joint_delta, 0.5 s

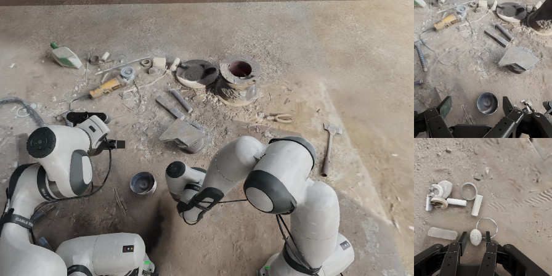R joints 27 26 27 -135 -24 157 134, 269 123 19, -3 3 -100, -88 -48 1, 37. L joints 7 -64 4 -163 -3 129 10, 355 356 400, 51 -1 -86, -1 -100 1, 89. Camera -95 -26 1170, 53 4 -85, 4 -100 -2

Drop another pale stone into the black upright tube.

R506508493503493507505501 L500500500500500500500501
